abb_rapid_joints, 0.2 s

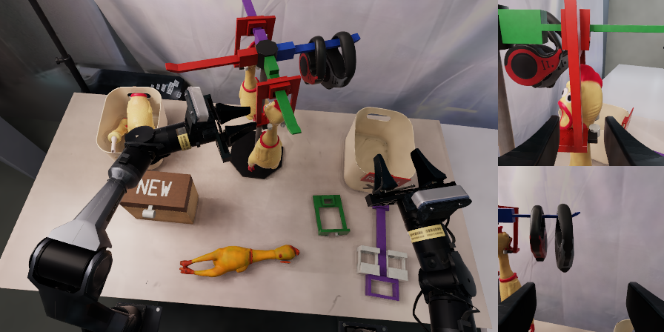R joints -9 57 -40 -57 -28 55, 337 -263 412, 97 24 6, 24 -97 1, 68. L joints -12 106 -80 78 -60 -70, 426 34 376, 39 -92 0, -92 -39 -1, 36. Camera 53 10 902, 44 2 -90, 9 -100 2
T_ROB_R: MoveAbsJ [-9.4,57.4,-39.7,-56.5,-27.5,54.8], vmax, fine, tool0;
T_ROB_R: g_MoveTo 68.1;
T_ROB_L: MoveAbsJ [-11.8,105.9,-80.5,78.3,-59.8,-69.7], vmax, fine, tool0;
T_ROB_L: g_MoveTo 36.3;

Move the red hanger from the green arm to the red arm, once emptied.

T_ROB_R: g_MoveTo 68.4;
T_ROB_L: MoveAbsJ [-13.5,107.3,-82.5,77.1,-57.6,-69.6], vmax, fine, tool0;
